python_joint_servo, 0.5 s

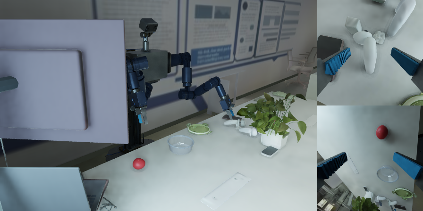R joints 166 -123 109 98 -57 -136 -100, 506 -407 272, 36 -2 -93, -87 36 -35, 92. L joints -106 -104 105 -106 26 101 -28, 583 422 82, 44 18 -88, 38 -92 0, 80. Torso joints 556. Base. Camera 1389 -1149 783, -67 65 -34, 70 72 0
right.servo_j([2.895, -2.153, 1.908, 1.707, -0.996, -2.368, -1.754])
right.gripper.move(0.092)
left.servo_j([-1.855, -1.817, 1.830, -1.856, 0.462, 1.765, -0.491])
left.gripper.move(0.080)
torso.move(0.556)
base.move(0.000, 0.000, 0.000)

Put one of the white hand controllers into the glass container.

left.servo_j([-1.820, -1.804, 1.818, -1.799, 0.448, 1.671, -0.509])
left.gripper.move(0.064)
